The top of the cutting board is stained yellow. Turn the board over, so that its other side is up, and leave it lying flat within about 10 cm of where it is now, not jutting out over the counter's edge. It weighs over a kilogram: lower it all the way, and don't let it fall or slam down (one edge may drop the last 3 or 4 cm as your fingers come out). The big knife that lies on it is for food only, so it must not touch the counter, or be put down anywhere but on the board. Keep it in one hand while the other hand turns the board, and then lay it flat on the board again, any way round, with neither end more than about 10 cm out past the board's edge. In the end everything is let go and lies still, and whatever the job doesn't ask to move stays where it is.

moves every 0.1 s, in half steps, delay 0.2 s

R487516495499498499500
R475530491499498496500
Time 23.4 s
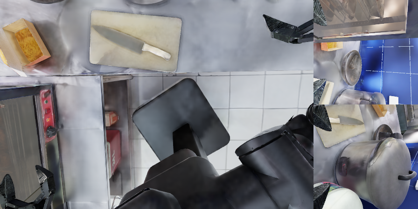C600 R554619297431557545553497585095e597632213 L393621191469528591595502531095e477584076

R447564479495496491494
R427590469492492488494e496500449
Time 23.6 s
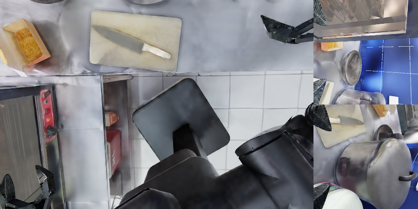C600 R552621297432558545553497585095e596632212 L393621191469528591595502531095e477584076

R408610458491490487492e497498445
R404624453488490484495
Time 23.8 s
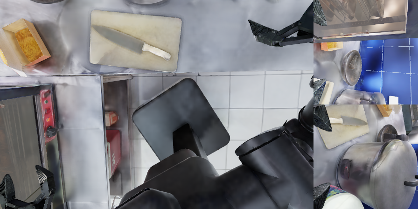C600 R546627296434561543552496585093e595633208 L393621191469528591595502531095e477584076

R396626447486488485494
R396624447486488485500
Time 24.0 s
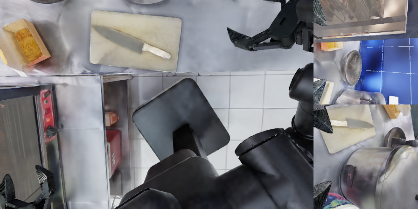C600 R538639293436566540550495587088e595633203 L393621191469528591595502531095e477584076

R396616444488486487494
R398610444489486488495
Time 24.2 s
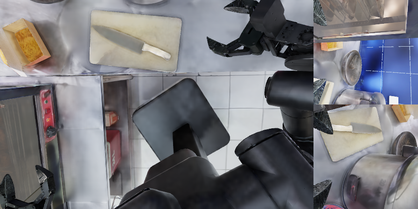C600 R528652289439571536547496588085e595633201 L393621191469528591595502531095e477584076

R403606446489490488493
R404600447492490488495
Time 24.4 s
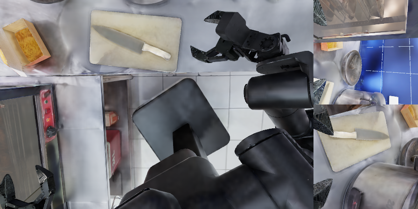C600 R518663284442575531544497590082e594634203 L393621191469528591595502531095e477584076

R409588453495490491500
R418580456493492493500
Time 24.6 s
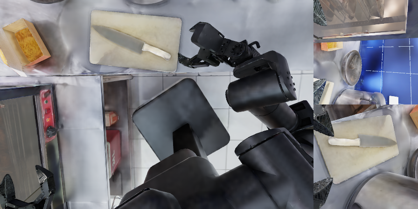C600 R509675279445579527541497591079e592636206 L393621191469528591595502531095e477584076

R440556468495494494500
R458534482497496497500
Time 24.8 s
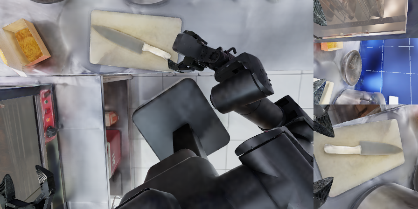C600 R502682275446580525539497592077e589638208 L393621191469528591595502531095e477584076

R480514494e480510497
R492504497e487506493
